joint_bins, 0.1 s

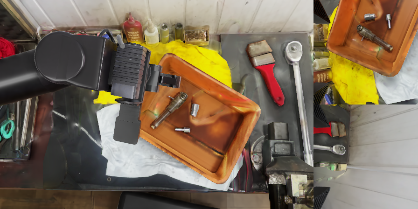R joints 1 -17 -19 -138 7 73 44, 487 -331 219, 81 21 -55, 27 -96 2, 103. L joints -60 53 -66 -123 -40 -24 -88, 408 137 183, 36 0 -93, -2 100 -1, 103. Camera 152 32 866, 27 10 -96, 22 -97 -4

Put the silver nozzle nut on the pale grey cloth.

128 128 128 128 128 128 128 255 124 113 110 131 119 145 129 255
